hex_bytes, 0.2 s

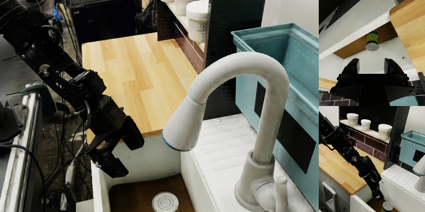R -66 318 290, 49 85 -19, 35 0 94, 48. Camera 484, -3 62 79, 100 5 0

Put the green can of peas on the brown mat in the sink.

8207E47A87FD8047FB001
